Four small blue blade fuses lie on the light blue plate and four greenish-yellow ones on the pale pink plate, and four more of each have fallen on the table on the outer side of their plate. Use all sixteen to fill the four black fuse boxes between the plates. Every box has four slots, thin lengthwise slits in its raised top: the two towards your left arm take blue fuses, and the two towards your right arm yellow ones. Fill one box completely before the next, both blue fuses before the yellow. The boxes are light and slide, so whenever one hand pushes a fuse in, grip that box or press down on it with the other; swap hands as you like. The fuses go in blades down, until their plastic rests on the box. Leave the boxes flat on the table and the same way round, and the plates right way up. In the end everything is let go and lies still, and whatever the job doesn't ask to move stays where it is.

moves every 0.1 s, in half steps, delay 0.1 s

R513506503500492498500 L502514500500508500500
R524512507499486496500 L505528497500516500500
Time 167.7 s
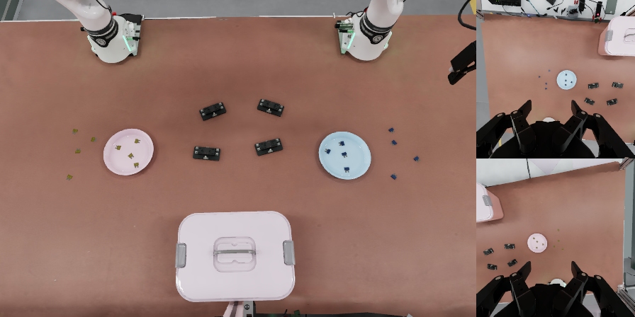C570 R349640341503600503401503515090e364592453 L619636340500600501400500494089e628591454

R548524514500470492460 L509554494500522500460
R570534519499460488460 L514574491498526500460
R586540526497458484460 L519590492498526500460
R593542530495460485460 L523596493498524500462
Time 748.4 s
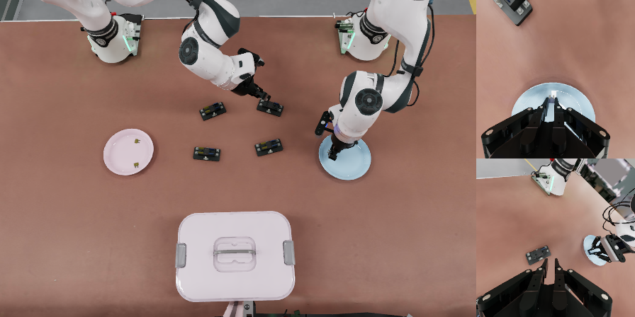C570 R522726389561579512562463431019e398611425 L583760349500600501547499588016e604607424

L513498511
L511498512
L509498512
L509498512
L509498512
L509498512
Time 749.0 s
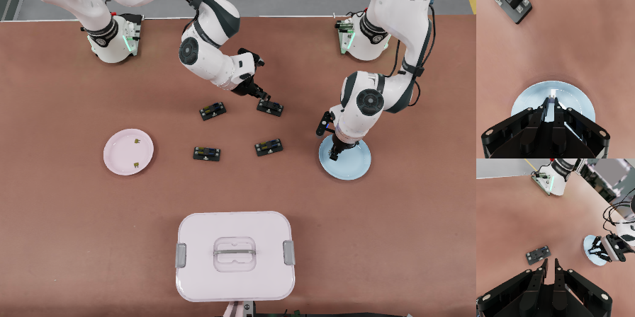C570 R522726389561579512562463431019e398611425 L583760349500600500548500588016e605607424

L509498512
L509498512
L507498511
L506498507
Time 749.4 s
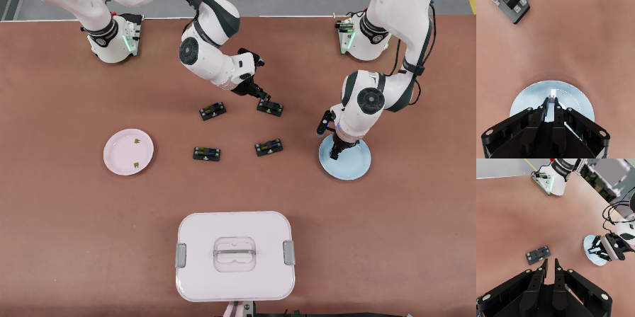C570 R523726389561579512562463431019e398611425 L584760350500600500548500587016e605606425

L503498505
L501498504
L500498502
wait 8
L500498502502500500519
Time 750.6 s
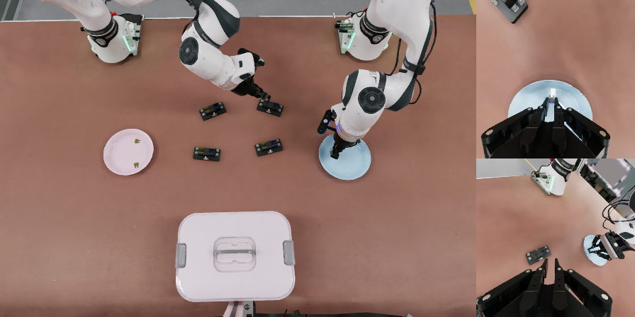C570 R522726389561579512562463431019e398611425 L585760351500600500548500588016e605606425

L500498502502500500519
L500494500500500500519
L498490498500500500511
L496478499
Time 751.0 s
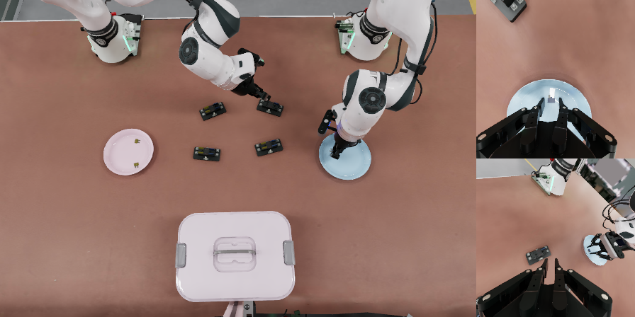C570 R522726389561579512562463431019e398611425 L586760351500600501548499588035e605606425

L493466497
L493454497
L491448496
L488458501
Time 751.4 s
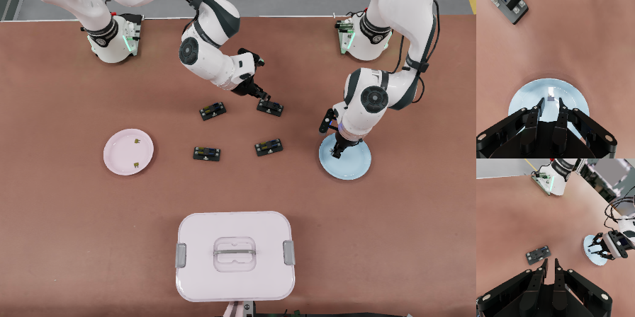C570 R522726389561579512562463431019e398611425 L585757351500600502548499588035e606605426

L484470503
L482484504
L486490501
L489498498
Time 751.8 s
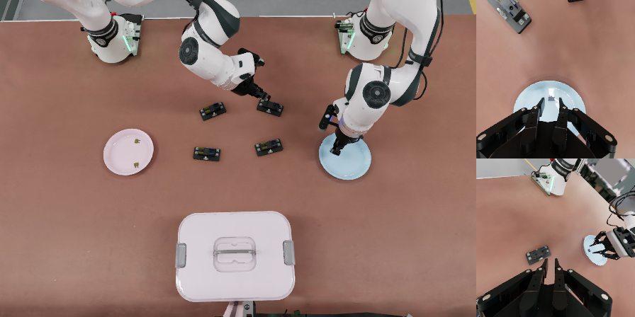C570 R522726389561579512562463431019e398611425 L583754353499600502549499587035e608603429

L491504496
L492504494
L492502492
L492502490
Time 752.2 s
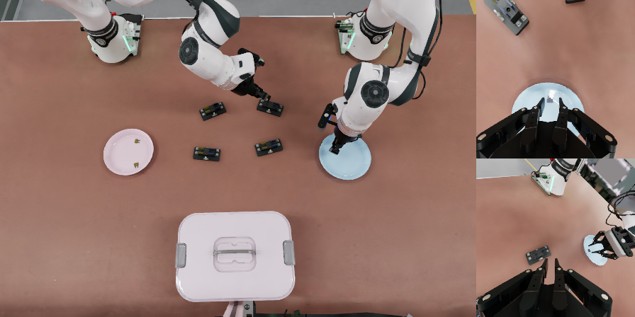C570 R522726389561579512562463431019e398611425 L583754353499600503549498587035e607603429

L489500488
L489500488
L489500488
L491500488
L491500488
L491500488
L493500487
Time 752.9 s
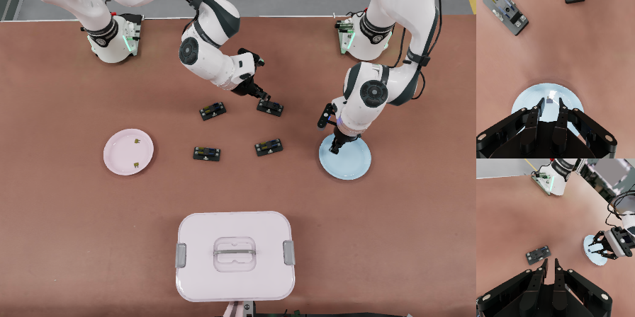C570 R522726389561579512562463431019e398611425 L583754354499600503549498587035e607603429

L493500485
L493500487
L493500489
L495502489
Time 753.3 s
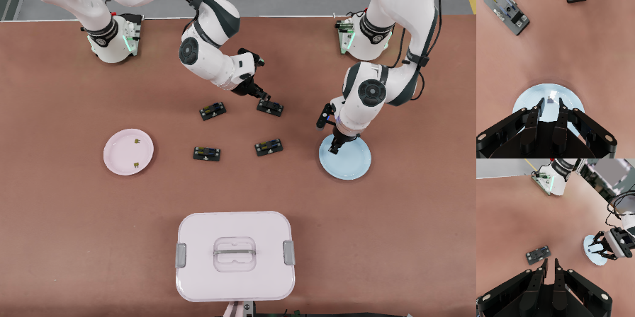C570 R522726389561579512562463431019e398611425 L583754353500600502548499588035e607603429

L495502489
L495502489
L496502491
L498502490
L498502490
L498502490
L498502490
L498502490
L498502490
L498502492
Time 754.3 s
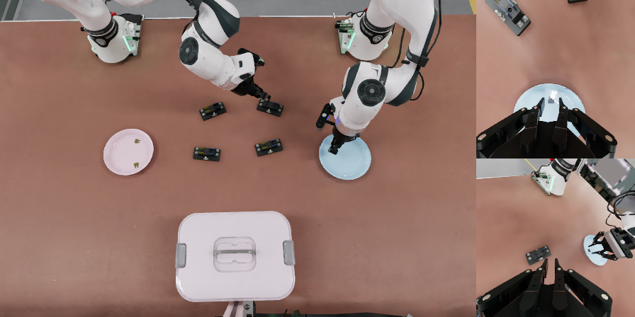C570 R522726389561579512562463431019e398611425 L582754353500600501548499588035e607603429

L501504494
L501504496
L502506498
L502504498
L502504498
L502504498
L502504498
L502504500
L502504500
L502504500
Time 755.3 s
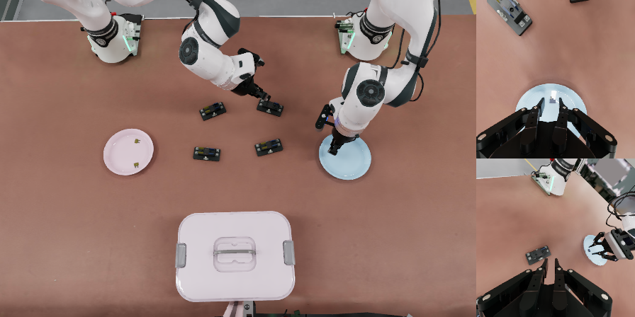C570 R523726389561579512562463431019e398611425 L582754352500600501548499588035e607603429

hold
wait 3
L504510499
L504516501
L504518501
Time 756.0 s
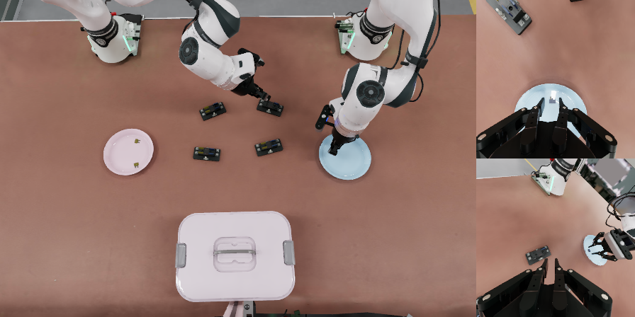C570 R523726389561579512562463431019e398611425 L582755352500600501548499588035e607603429

L502520502
L500520500
L498516500
L498512500
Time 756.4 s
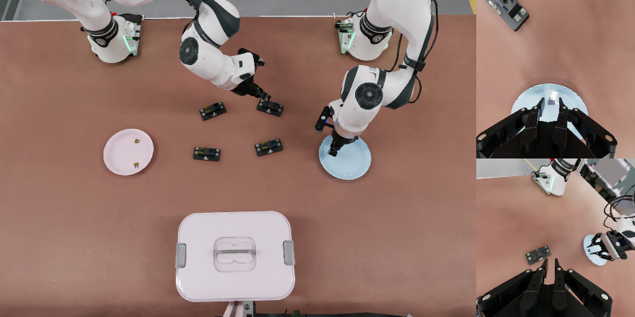C570 R523726389561579512562463431019e398611425 L583758352501600501548499588035e606605427

L498508500
L498506498
L498504498
hold
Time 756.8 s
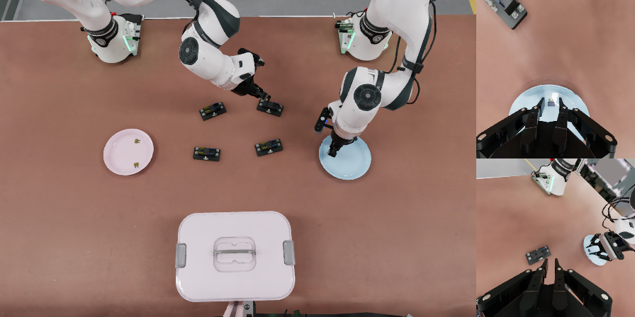C570 R523726389561579512562463431019e398611425 L583759352501600501548499588035e605605426

L498504500
L498504500
L498504500
L498504500
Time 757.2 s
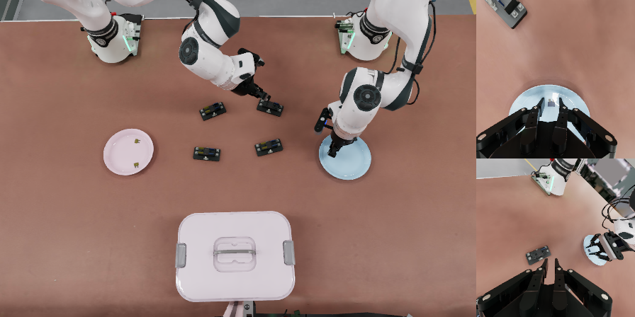C570 R523726389561579512562463431019e398611425 L583759352501600501548499588035e605606426

L498504500
L498504500
L498504500
L498504500
L498504500
L498504500
L498504500
L498504500
L498504500
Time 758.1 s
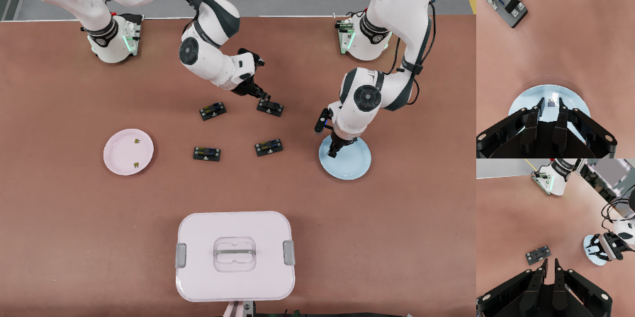C570 R523726389561579512562463431019e398611425 L583760352501600501548499588035e605606425

L498504502
L498504502
hold
hold
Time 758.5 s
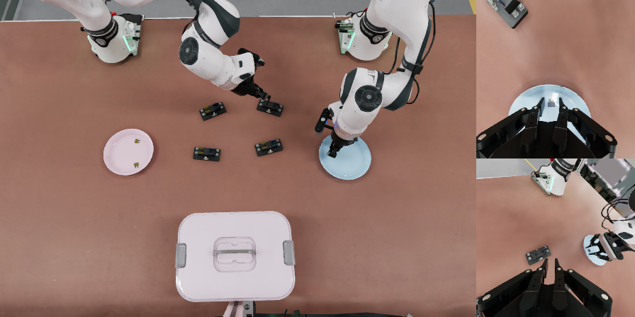C570 R523726389561579512562463431019e398611425 L583760352500600501548499588035e605606425

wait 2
L498502502500500500465
L498500502500500500465
L498500502500500500466
L500500502500500500481
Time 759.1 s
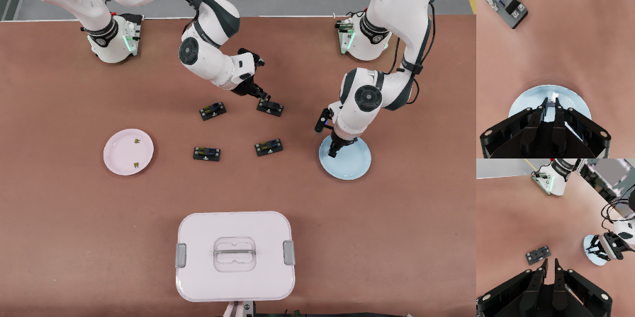C570 R523726389561579512562463431019e398611425 L583760352500600501548499588016e605606425

L500500502500500500484
L500500502500500500484
L500500502500500500484
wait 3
L500494502
L502488502
L500478502505490503490
L500470502508478506490
L497456505512464510490
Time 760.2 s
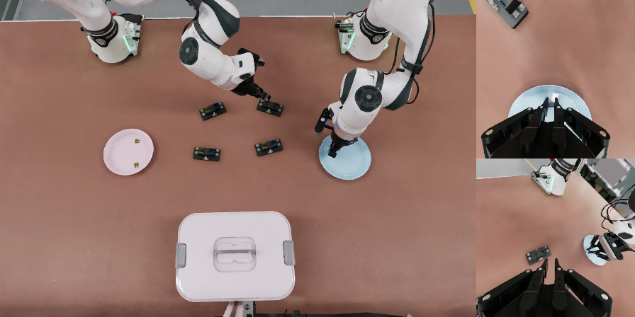C570 R523726389561579512562463431019e398611425 L583760352499600501546500589016e605606425

L494442508517454511490
L488428511521448512490
L482418512521446512490
L477416517523446511490
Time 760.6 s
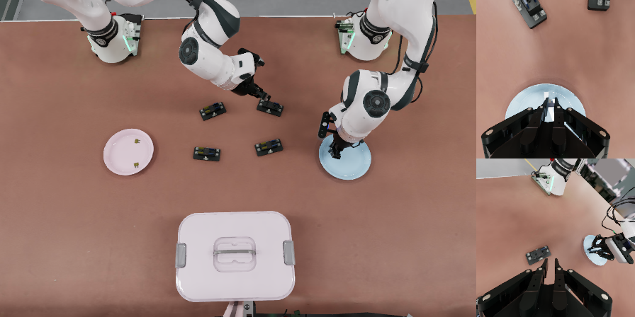C570 R523726389561579512562463431019e398611425 L581756352493599508525494597016e607605426

L474416520523444511490
L470422523525444509490
L469426525526444506490
L465430526528446506490
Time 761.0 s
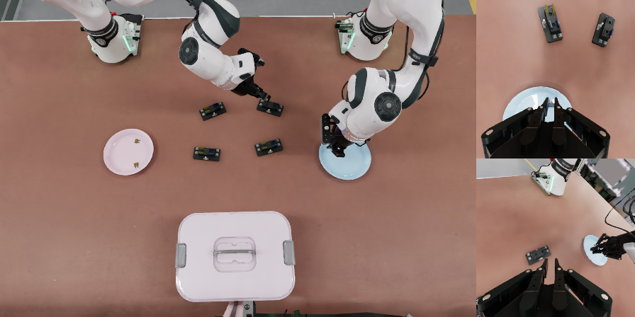C570 R523726389561579512562463431019e398611425 L578750354486598515503485599016e609603428

L463434527528446506490
L463438527530446504490
L463440529531446501490
L461442529531448501490
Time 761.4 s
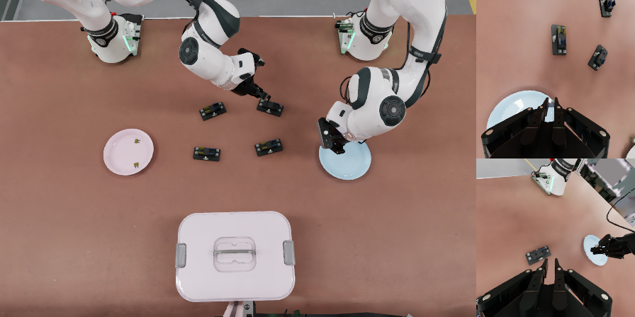C570 R523726389561579512562463431019e398611425 L571744358478594524475471592016e610602429

L459444530533448501490
L458446530533448499490
L458450530534448498490
L457454528536450496490
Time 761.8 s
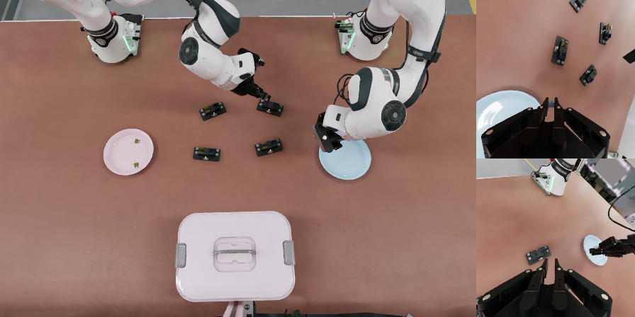C570 R523726389561579512562463431019e398611425 L565741361471591530456459580016e610602429

L459458528538452496490
L459462526538452494490
L458468524539452491490
L458472524541454491490
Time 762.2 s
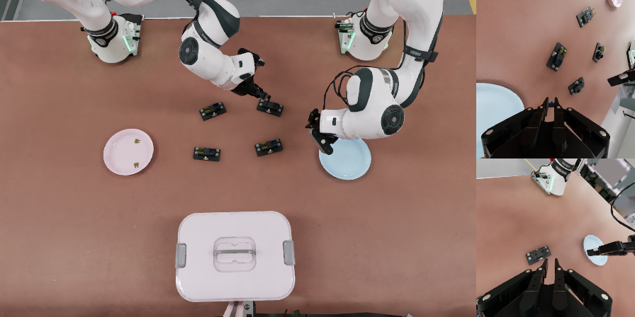C570 R523726389561579512562463431019e398611425 L558737365464586537439448560016e609603428

L459474526541454491490
L458474524542456488490
L458474524542458488490
L456474524544458488490
